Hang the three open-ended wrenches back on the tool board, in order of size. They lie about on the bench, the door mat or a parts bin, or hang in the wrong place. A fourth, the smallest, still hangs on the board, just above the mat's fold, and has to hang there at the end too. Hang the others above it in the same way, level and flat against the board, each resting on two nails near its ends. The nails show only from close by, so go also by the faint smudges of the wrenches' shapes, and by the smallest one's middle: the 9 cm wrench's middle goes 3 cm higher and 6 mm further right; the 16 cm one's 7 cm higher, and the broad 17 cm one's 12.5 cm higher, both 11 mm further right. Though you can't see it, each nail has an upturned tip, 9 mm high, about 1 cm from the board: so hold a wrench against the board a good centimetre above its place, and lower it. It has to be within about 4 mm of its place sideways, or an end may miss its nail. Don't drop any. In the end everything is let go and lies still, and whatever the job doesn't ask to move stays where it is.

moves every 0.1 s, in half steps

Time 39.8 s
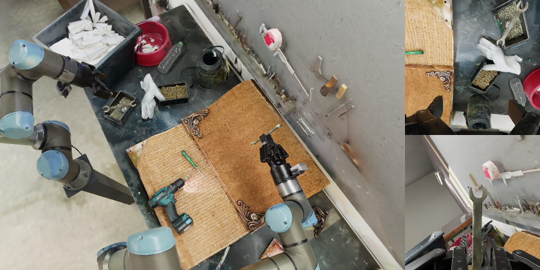C570 R555712330470501595578558524029 L411702372540588525443502582088

R491414560528528542490
R500428550526530540490
R505440538522528539490
R509452529520528535490
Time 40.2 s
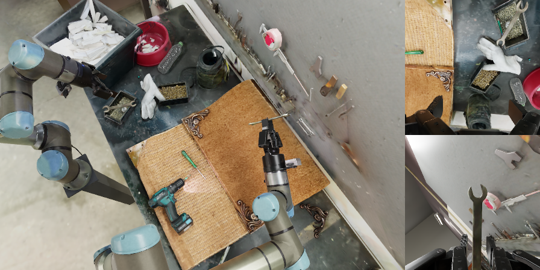C570 R555699339491480598566573521029 L411702372540588525443502582088

R513462522515526531490
R514474517514524530490
R515480510512522526490
R513488506510520522490
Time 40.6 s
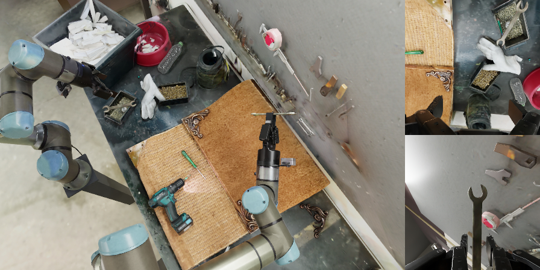C570 R557694342510472595555582519029 L411702372540588525443502582088

R509492502507516516490
R507498501502510513490
R504500501501506508490
hold
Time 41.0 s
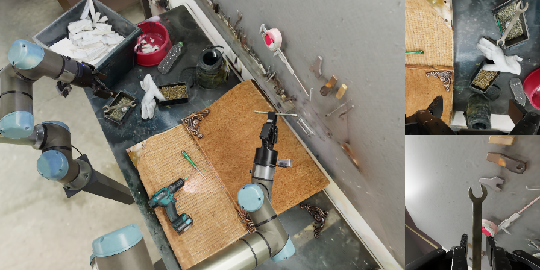C570 R559693342518471594550585517029 L411702372540588525443502582088

hold
hold
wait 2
R506500502502502501490
R519504508502506507490
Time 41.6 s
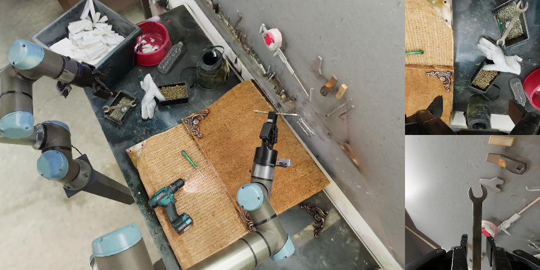C570 R559693342519470594549585517029 L411702372540588525443502582088

R540510515504514514490
R562524523505522522490
R579536528508528528490
R589550531507532532490
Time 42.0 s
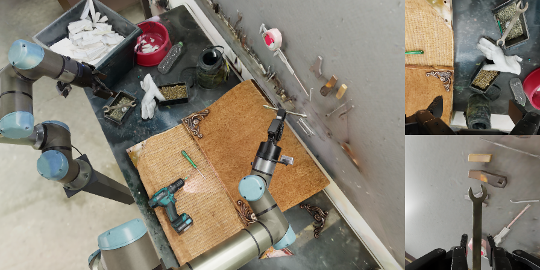C570 R570697346536471589539591514029 L411702372540588525443502582088

R593566526504536535490
R591580522501540535490
R586592516501542535490
R577600511498544533490
